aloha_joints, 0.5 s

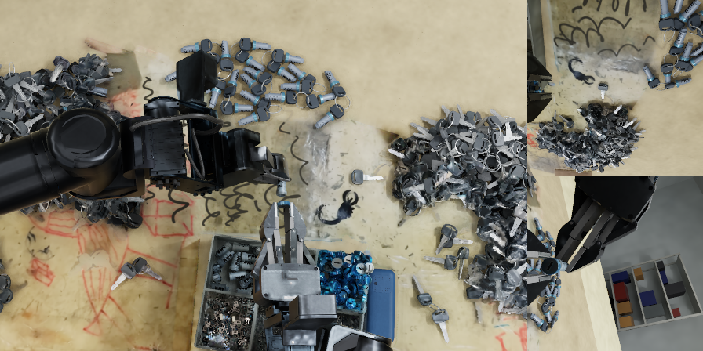R joints -14 -31 80 -114 -25 -18 -74, 346 0 169, 99 10 -6, 8 -96 -26, 16. L joints -71 48 -88 -108 161 20 43, 403 10 186, 8 -61 -79, 14 -78 62, 12. Camera 154 14 1073, 26 1 -96, 5 -100 0
[-1.231, 0.841, -1.533, -1.880, 2.808, 0.351, 0.758, 0.11, -0.239, -0.546, 1.404, -1.988, -0.430, -0.315, -1.283, 0.15]

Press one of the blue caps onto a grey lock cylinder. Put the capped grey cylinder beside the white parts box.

[-1.231, 0.840, -1.532, -1.879, 2.807, 0.351, 0.758, 0.00, -0.185, -0.503, 1.322, -1.958, -0.440, -0.307, -1.229, 0.00]
